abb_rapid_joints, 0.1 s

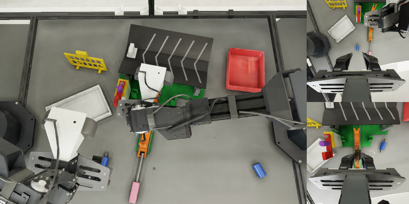R joints 3 34 -16 -20 81 110, 44 9 85, 34 -9 -94, -22 -98 1, 20. L joints -30 -2 8 20 91 -107, -97 149 218, 35 -7 -94, -22 -98 0, 43. Camera -146 -1 780, 30 0 -95, -1 -100 0
T_ROB_R: MoveAbsJ [3.4,33.9,-15.6,-19.8,80.7,109.8], vmax, fine, tool0;
T_ROB_R: g_MoveTo 20.1;
T_ROB_L: MoveAbsJ [-29.8,-1.8,7.6,19.8,90.8,-107.3], vmax, fine, tool0;
T_ROB_L: g_MoveTo 42.6;

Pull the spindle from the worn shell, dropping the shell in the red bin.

T_ROB_R: MoveAbsJ [3.4,33.0,-16.0,-19.8,80.7,109.3], vmax, fine, tool0;
T_ROB_R: g_MoveTo 0.0;
T_ROB_L: g_MoveTo 43.9;
